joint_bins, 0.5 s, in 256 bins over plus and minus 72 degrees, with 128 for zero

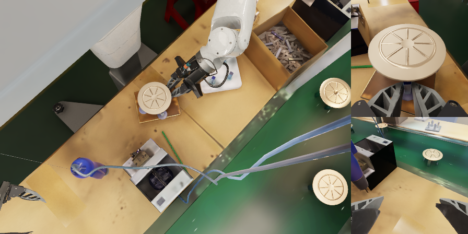R joints -148 -44 169 -101 34 27 79, 255 -498 217, 68 43 -60, 52 -85 -2, 79. L joints 40 -29 -17 -122 -29 21 -53, 234 4 76, -23 -70 -67, -95 31 0, 10. Camera 457 -199 968, -17 17 -97, 72 70 0

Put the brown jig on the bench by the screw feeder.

128 128 128 128 128 128 128 255 121 89 137 143 136 141 125 0
